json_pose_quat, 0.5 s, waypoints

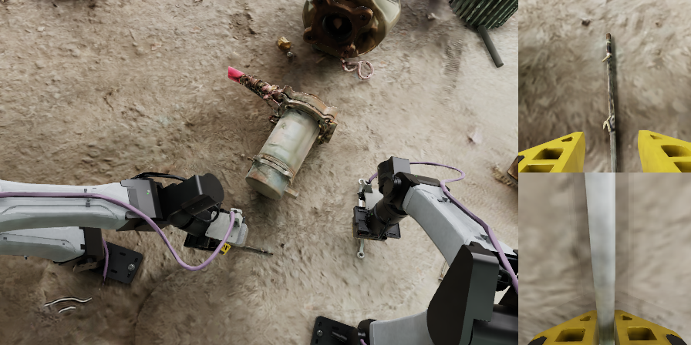R 247 -276 17, -14 -2 -99, 19 -98 0, 8. L 126 37 61, 4 -63 -77, -100 -7 0, 34. Camera 0 -13 747, 40 4 -91, 30 -95 9
{"right": {"position": [0.247, -0.276, 0.017], "rotation": [0.005, 0.993, 0.096, -0.069], "gripper": 0.008}, "left": {"position": [0.126, 0.037, 0.061], "rotation": [0.231, 0.689, -0.642, 0.245], "gripper": 0.034}}

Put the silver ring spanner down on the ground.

{"right": {"position": [0.239, -0.279, 0.015], "rotation": [0.008, 0.992, 0.091, -0.087], "gripper": 0.000}, "left": {"rotation": [0.231, 0.688, -0.642, 0.245], "gripper": 0.035}}
